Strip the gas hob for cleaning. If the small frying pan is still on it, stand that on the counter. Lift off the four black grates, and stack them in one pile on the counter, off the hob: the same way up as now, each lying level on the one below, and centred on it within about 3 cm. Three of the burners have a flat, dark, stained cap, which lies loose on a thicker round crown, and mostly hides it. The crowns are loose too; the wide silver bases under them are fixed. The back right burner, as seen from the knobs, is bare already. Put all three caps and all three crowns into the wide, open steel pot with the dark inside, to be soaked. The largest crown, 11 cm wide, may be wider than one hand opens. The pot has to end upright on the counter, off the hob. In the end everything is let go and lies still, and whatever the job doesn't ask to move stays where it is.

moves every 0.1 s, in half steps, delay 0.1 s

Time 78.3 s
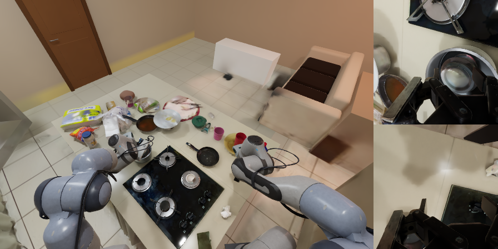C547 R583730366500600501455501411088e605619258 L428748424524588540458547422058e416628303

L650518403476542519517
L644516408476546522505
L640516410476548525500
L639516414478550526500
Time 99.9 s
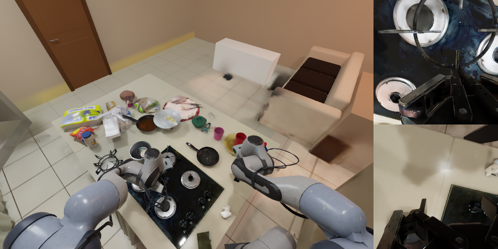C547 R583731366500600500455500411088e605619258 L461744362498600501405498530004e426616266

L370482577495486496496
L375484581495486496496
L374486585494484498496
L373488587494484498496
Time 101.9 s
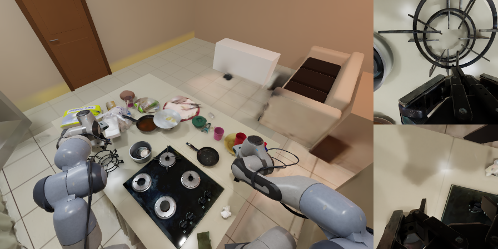C547 R583731366500600500455500411088e605619258 L357741422497600499401497486004e403640315

L503550530500506493496
L514540521500506493496
L518532519502506494496
L518520516502506494496
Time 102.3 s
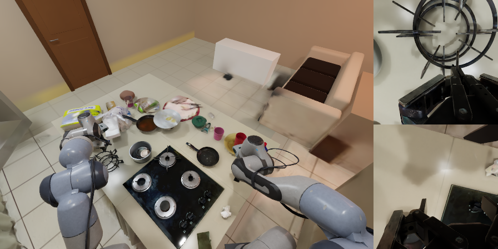C547 R583731366500600500455500411088e605619258 L354750425498600498401498485004e400647321

L518516516504506495496
L518506516504506495496
L518500516505506494496
L519496514504506495496
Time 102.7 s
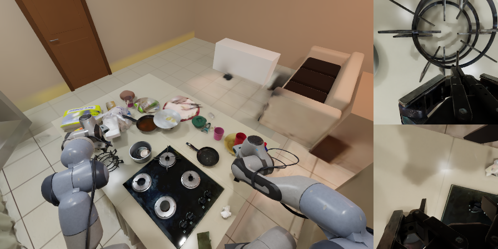C547 R583731366500600500455500411088e605619258 L354753425498600497401497485004e400649322

L519496514504506495496
L519496514504506495496
L519496514504506495496
L516496512504504495531
L514498508501502498531
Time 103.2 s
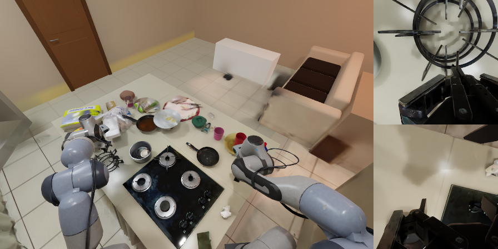C547 R583731366500600500455500411088e605619258 L355753426500600499401499487004e400649322

L506498505500502500531
L502500501500500500519
L498502499498500499506
L496504495
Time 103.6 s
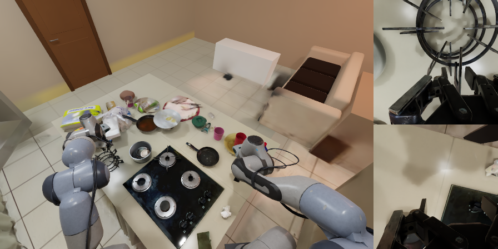C547 R583731366500600500455500411088e605619258 L356753428500600500401500488035e401649322

L496504495
L500502497
hold
hold
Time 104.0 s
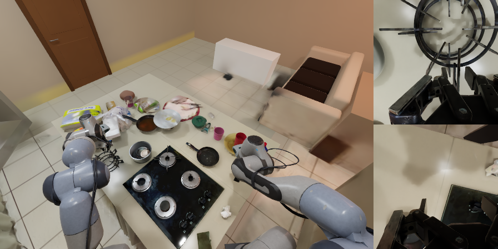C547 R583731366500600500455500411088e605619258 L356753427500600499401500488035e401649322

hold
hold
hold
hold
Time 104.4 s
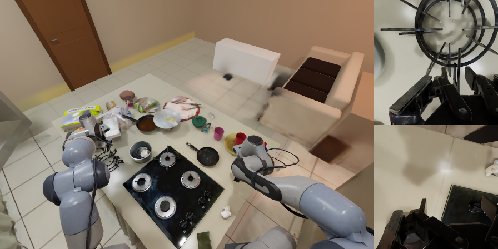C547 R583731366500600500455500411088e605619258 L356753427501600499401501488035e401649323

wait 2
L500488500
L500474500
L501450498
L502430497
L526414475
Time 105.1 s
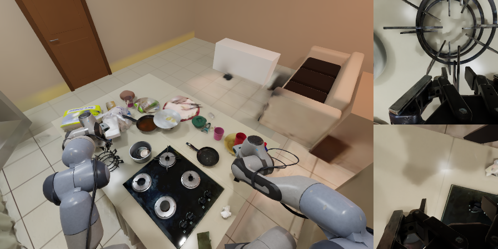C547 R583731366500600500455500411088e605619258 L356751428501600499401501488035e401649323

L549404452500496503500
L589426417500492503540
L622452384499486502540
L641478358498482503540
